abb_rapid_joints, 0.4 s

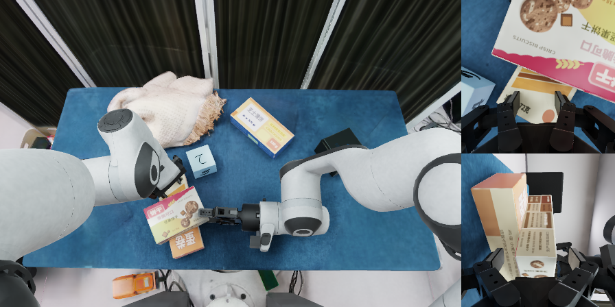R joints -29 45 35 -146 92 117 40, 318 64 72, 3 100 -5, 0 5 100, 85. L joints -6 9 -3 -148 -18 149 93, 401 164 65, -14 -14 -98, -75 67 1, 46. Camera 188 -13 874, 37 0 -93, 1 -100 0
T_ROB_R: MoveAbsJ [-28.8,44.7,34.8,-145.6,91.7,116.7,40.0], vmax, fine, tool0;
T_ROB_R: g_MoveTo 84.6;
T_ROB_L: MoveAbsJ [-5.8,9.4,-3.5,-148.2,-17.9,149.3,93.4], vmax, fine, tool0;
T_ROB_L: g_MoveTo 46.4;

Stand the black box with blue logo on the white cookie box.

T_ROB_R: MoveAbsJ [-34.6,34.8,33.1,-150.3,84.0,111.6,44.4], vmax, fine, tool0;
T_ROB_L: MoveAbsJ [-5.6,4.3,-3.0,-147.3,-16.5,143.9,92.9], vmax, fine, tool0;
T_ROB_L: g_MoveTo 46.3;
